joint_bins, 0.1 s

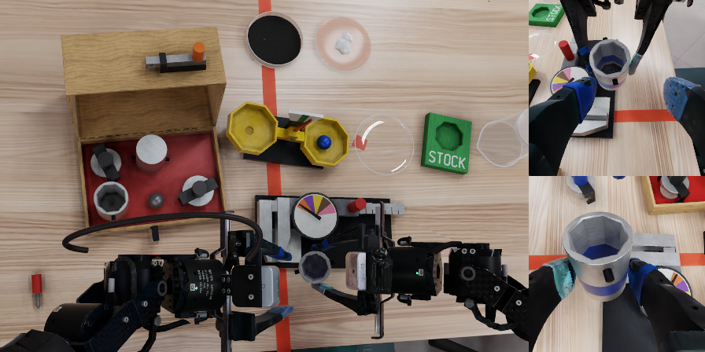R joints 16 45 -61 88 8 34 2, 194 -25 87, 9 77 -63, 99 -4 10, 40. L joints -21 -50 70 86 -9 -32 -28, 173 25 128, 1 -92 -38, -100 1 -6, 55. Camera 152 207 873, 20 -20 -96, -4 -98 20

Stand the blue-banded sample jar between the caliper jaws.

134 130 117 128 132 123 129 0 128 128 128 128 128 128 128 155
